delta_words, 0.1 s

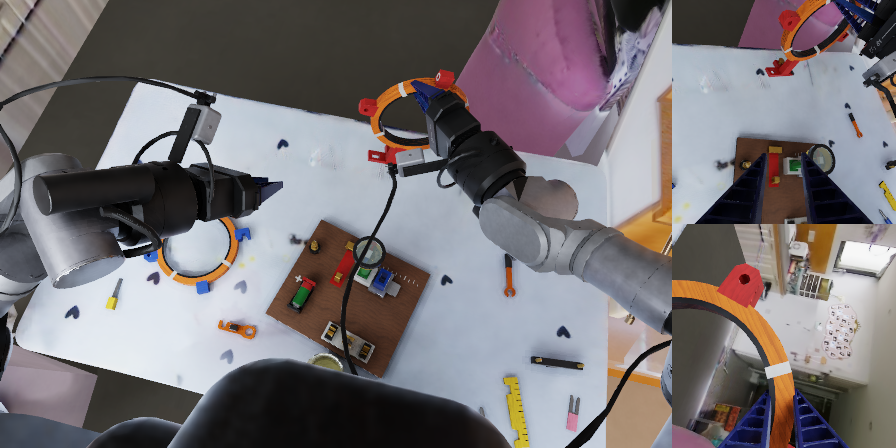R 134 596 478, -49 23 84, -27 -96 11, 18. L -96 574 294, 61 61 50, 79 -43 -44, 29. Camera 915, 0 93 37, 100 0 0

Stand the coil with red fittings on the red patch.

R left 22 up 7 near 6 tipaway 1 ccw 4 tipright 3 close 18 L right 3 up 2 tipaway 1 close 1
